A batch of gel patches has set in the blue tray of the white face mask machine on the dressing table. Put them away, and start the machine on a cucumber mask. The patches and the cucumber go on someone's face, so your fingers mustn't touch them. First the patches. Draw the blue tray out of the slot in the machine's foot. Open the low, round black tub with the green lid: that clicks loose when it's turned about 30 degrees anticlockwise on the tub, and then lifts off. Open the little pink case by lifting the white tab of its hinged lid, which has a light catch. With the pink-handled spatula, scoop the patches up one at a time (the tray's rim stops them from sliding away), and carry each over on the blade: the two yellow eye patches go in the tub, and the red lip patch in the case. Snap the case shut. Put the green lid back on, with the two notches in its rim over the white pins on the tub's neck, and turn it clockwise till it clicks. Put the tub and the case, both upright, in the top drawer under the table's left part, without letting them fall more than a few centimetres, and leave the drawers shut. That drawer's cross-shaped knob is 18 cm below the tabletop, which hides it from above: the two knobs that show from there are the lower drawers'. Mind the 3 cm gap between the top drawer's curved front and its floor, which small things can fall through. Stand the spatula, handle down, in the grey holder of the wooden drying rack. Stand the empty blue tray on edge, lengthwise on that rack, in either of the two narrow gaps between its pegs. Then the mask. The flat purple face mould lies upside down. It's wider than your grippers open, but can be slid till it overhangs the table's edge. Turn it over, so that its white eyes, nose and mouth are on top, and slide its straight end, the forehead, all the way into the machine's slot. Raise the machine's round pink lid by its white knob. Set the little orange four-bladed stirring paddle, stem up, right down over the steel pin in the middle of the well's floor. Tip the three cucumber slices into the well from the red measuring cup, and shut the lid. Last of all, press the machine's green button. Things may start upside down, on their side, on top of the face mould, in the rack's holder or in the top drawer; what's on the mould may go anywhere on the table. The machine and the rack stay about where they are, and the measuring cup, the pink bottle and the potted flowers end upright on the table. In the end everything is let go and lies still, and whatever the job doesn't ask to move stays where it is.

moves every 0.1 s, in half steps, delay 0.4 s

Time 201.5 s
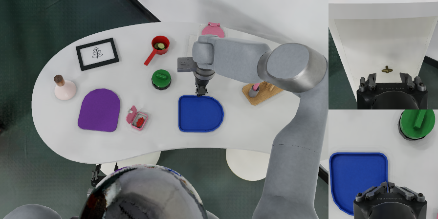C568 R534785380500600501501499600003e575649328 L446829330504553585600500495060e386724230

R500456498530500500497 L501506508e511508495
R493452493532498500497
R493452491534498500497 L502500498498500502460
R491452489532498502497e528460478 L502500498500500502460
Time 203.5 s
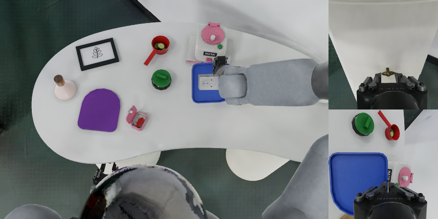C568 R546748395493571570497430571004e594621310 L447834330503553585600501495034e390727230

R568470516521492505497 L500498437e506486453
R572470515523490505497 L500498436
R572472513523492503497 L500498436
R576474513521492505497e553528455 L500498436
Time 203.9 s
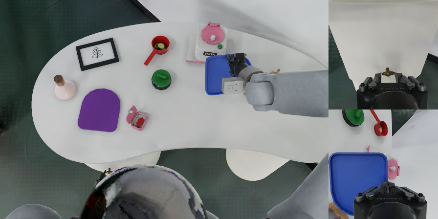C568 R557742399484560579495420560004e603621303 L447834320503553585600501495034e389725225

R574472511523490505497e555534453 L500498434
R578476510523494505497 L500498437e514486454
R573484503521492505497 L499498444e518486453
R577484502523488505497 L498498450
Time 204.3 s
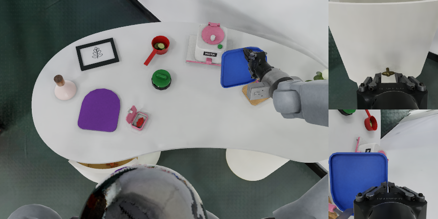C568 R569736401475546585493411546004e612624296 L447834307504553584600501495034e390722217

R573490501521492503497 L499498460
R574494497523492505497e531552476 L500498466
R572490493527486507497e531564478 L500498466e514490470
R566498496519494504497 L499498474e517492472
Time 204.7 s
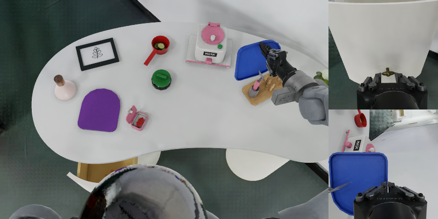C568 R582730402466529589495405529003e621631288 L447834295504553584600501495034e392719210

R560502492519494504497 L498498488
R546498484523488505497
R553510485518492502497
R536516483508498501497
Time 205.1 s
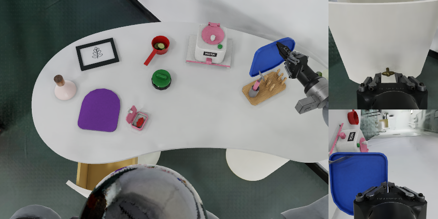C568 R595728401457513590497401513003e627641285 L447834288504553584600502495034e393718206

R522516483 Le510498487
R516516480 Le512498484
R514514482e512516482
R510510487e512516480
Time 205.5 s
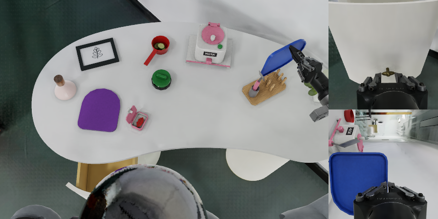C568 R603728398452500588499400500003e628650286 L447834287504554584600501495034e394717204

R511506491
R507504493
R507506491502498500497
R507506491 Le512498486
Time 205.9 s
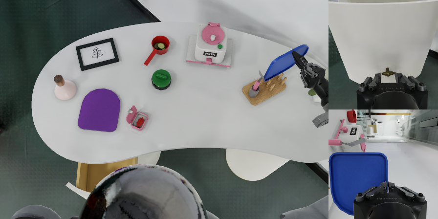C568 R606731394451499587500400499003e629652284 L447834287504553584600501495034e395717202

R507508493 Le514498484
R503504496e506508487
R504502498e506508487
R504500499
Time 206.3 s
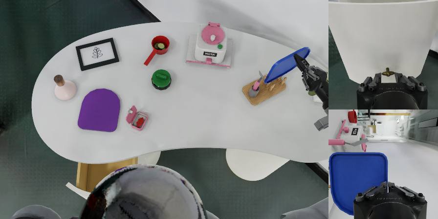C568 R607732393451499587500400498003e630654282 L447834287503553584600501495034e395717202

R502500502
hold
hold
hold
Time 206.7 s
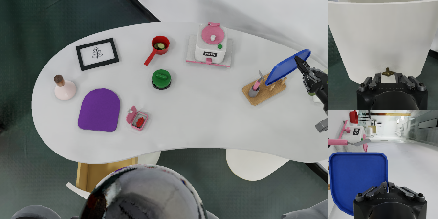C568 R608733392451499587500400498003e631655281 L447834287503553584600501495034e397716200

hold
R500504500
R498510500500500502497
R498512500
R498508502
R500506502e503512494
R498508502e503514492
R502510500
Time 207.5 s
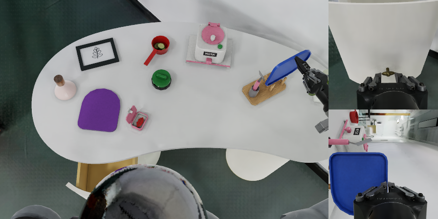C568 R608734392451498587500400498003e631656281 L447834287503553584600501495034e397716200

R502510498
R502508500
R500510502
R498512502
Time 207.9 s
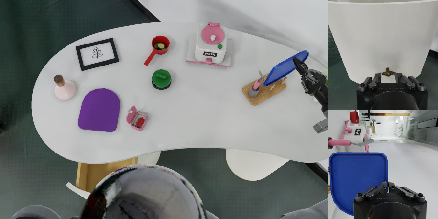C568 R608736392451498587501400498003e631658281 L447834287503553584600501495034e397716200

R498508500e503512494
R498508500e505512491
R504508501
R502512500
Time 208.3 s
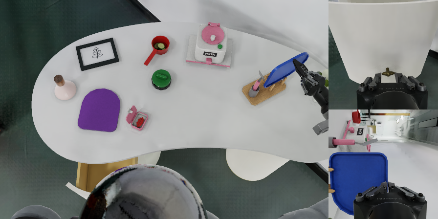C568 R608738392451498587500400498003e630660282 L447834287503553584600501495034e397716200

R500508500
R498508502
R500508502
R498510502e501514496
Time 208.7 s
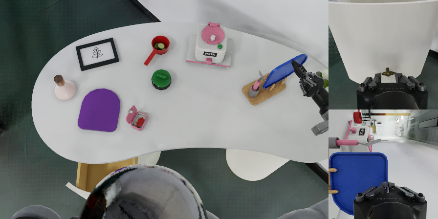C568 R608740392451498587500400498003e631662282 L447834287503553584600501495034e397716200

R500508502e503514492
R504508499
R504510499
R500512500
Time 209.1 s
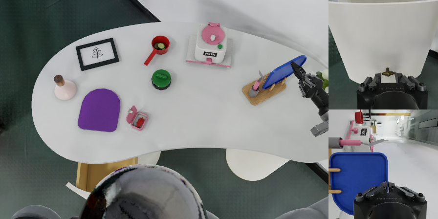C568 R608742392451498587500400498003e630664282 L447834287503553584600501495034e397716200

R498508502
R498508502
R498508502
R498510500e501516494
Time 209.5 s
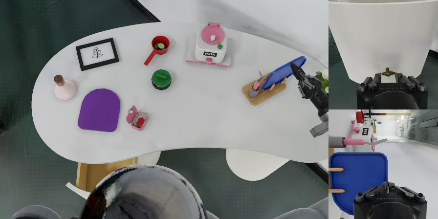C568 R608744392451498587500400498003e630666282 L447834287503553584600501495034e397716200

R498506500e505514489
R504508499
R504510499
R500508500
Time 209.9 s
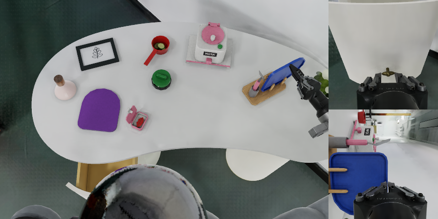C568 R608746392451498587500400498003e630668283 L447834287503553584600501495034e397716200

R498506502
R498508502
R498508502
R500500500
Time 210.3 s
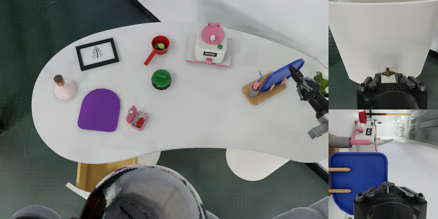C568 R608748392451498587500400498004e630670282 L447834287503553584600501495034e397716200

R500500500
hold
hold
hold
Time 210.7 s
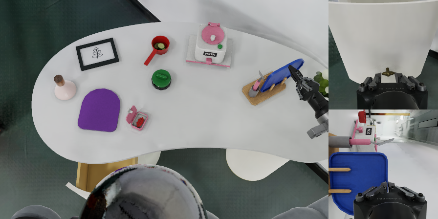C568 R608748392451497587501400497003e629671283 L447834287503553584600501495034e397716200

R500502500500500500517 L500498500500500500516
R500502500500500500517 L500498500500500500516
R500500500500500500514 L500498500500500500515
L503506496500502500506
L503506494
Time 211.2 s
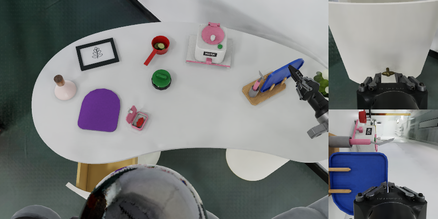C568 R608748392451498587501400498004e629670283 L447834287503553585600501495034e397716200

L503508492
L505506495
L505506495
L505506495
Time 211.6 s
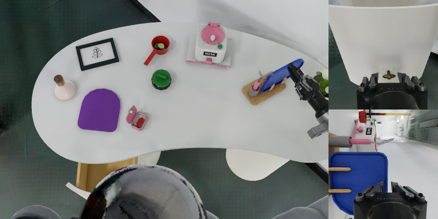C568 R608748392451498587500400498019e629670283 L446833288503552585600501496049e397716200

L505506495
R515498474 L503486475
R530494448 L498466456
R536494447 L498466454
R530484454e523492445 L499454476e490458469
R526474452e524488434 L499434494e486450468
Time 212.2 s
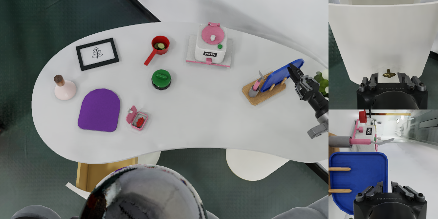C568 R608748391451498587501400498019e630670282 L447833287503552585600501496049e397715200

R534472453 L498432498
R517486476 L499430504496498501500
R503492496 L499426506492498499500
L503426508494496497500
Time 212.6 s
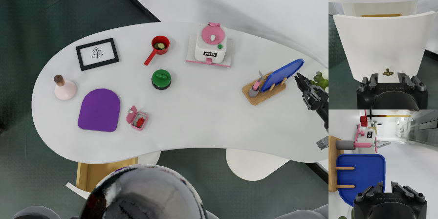C568 R614746381450498587500400498019e633668274 L446825280503553585600502495049e394708195

L503426510490496499500e482446484
L503426508484494500500e482442484
L504426514484494498500
Re502508488 L504424516484494498500
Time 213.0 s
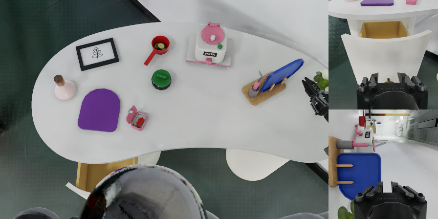C568 R617744377451498587501400498019e635666268 L445811280502556583600502496049e388698192

Re502508488 L503422512482494498500
L505438511488494498500e493466493
L507462539486498498500e504500498
L503482558478498499500
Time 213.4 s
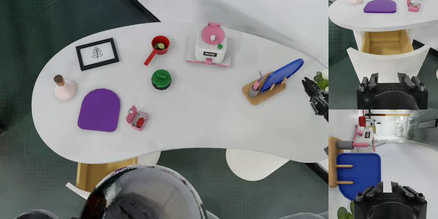C568 R617744377451498587500400498019e636666268 L445798281499565576600502500049e384688190

L506476560488498500500
L505474558486500498500
L505482558476500499500
L501468572486500500500
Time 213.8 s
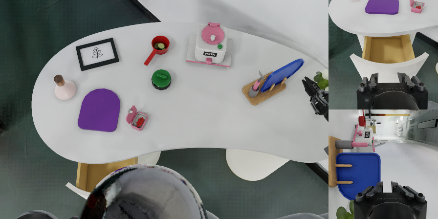C568 R617743377451498587501400498019e636667266 L445790284497576565600502502049e382685191

L506468566482498498500
L504472562474498499500e488606616
L504468562488500498500e448562632
Re501508490 L497472553480504503500e434546666
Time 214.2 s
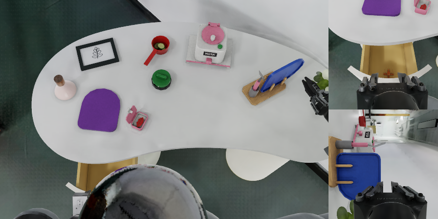C568 R617743377451498587501400498019e636667266 L446787296497585553600503501049e384696195

Re503508490 L503470552472502502500
L500464563470502502482e409466772
L497466559466502502482e394388798
L472468548465500510487e427358751
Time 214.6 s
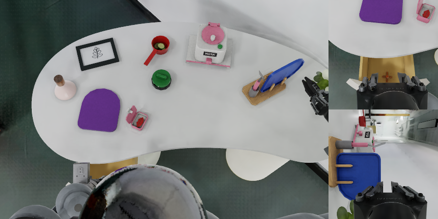C568 R617744377451498587500400498019e636667266 L447783305498592539600501502049e382711214

L474468537463498509500e467374688
L474490501477496507500e480410595
L478516469493496505500e480446521
L495526446
